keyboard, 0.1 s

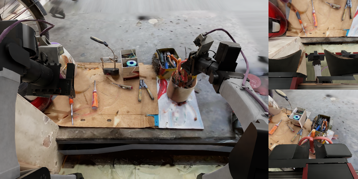R 219 468 486, -46 32 83, 88 2 48, 15. L -262 401 284, 2 89 46, 100 -1 -3, 87. Camera 700, -2 80 59, 100 2 0

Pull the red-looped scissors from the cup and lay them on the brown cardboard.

R> a1 r11 w2 x15
